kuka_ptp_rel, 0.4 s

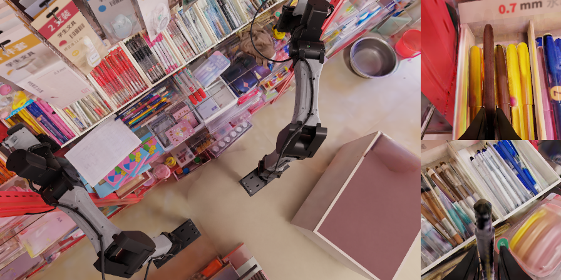R joints -44 96 97 -25 -14 5, 396 -552 103, 81 -44 -39, -53 -83 -18, 17. L joints 14 99 89 -7 5 10, 533 345 72, 94 14 -30, 10 -99 -14, 9. Camera 62 7 802, 18 -13 -98, -59 -81 0

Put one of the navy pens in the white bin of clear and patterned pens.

R: PTP_REL {A1 0.19, A2 -0.29, A3 -0.58, A4 -0.10, A5 0.51, A6 0.24}
R: GRIP(42.5)
L: GRIP(22.5)
